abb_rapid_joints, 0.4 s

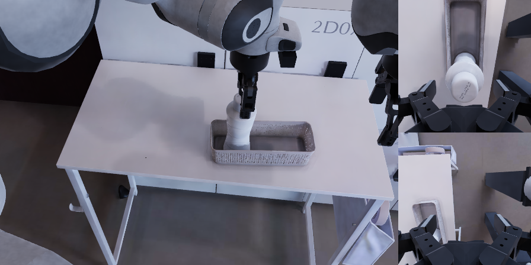R joints -1 -40 1 -154 1 113 46, 329 -246 308, -1 1 -100, -100 2 1, 85. L joints -15 11 -16 -125 4 135 5, 478 -31 178, 0 0 -100, -99 -10 0, 85. Camera -119 -3 775, 64 7 -77, 11 -99 0
T_ROB_R: MoveAbsJ [-0.7,-40.3,0.9,-154.0,1.0,113.2,46.1], vmax, fine, tool0;
T_ROB_R: g_MoveTo 84.9;
T_ROB_L: MoveAbsJ [-14.9,10.6,-16.2,-124.5,4.3,134.6,5.5], vmax, fine, tool0;
T_ROB_L: g_MoveTo 85.0;

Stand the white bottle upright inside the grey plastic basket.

T_ROB_L: MoveAbsJ [-14.6,5.8,-16.5,-121.7,2.0,127.0,7.2], vmax, fine, tool0;
